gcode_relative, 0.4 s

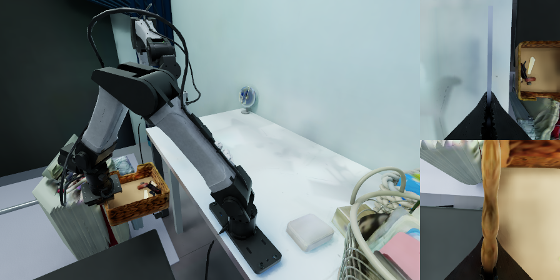R -279 -52 -71, -4 33 -94, 100 5 -2, 4. L -5 -26 129, 6 -33 -94, -100 -1 -6, 4. Camera -223 -653 437, 42 77 -48, 88 -48 0

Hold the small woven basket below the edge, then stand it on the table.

T1 G91 G1 X-0.2 Y0.3 Z54.2 A-0.1 B-0.3 C0.1 S0.0
T2 G91 G1 X57.0 Y1.4 Z-4.1 A0.3 B-6.6 C0.1 S0.3
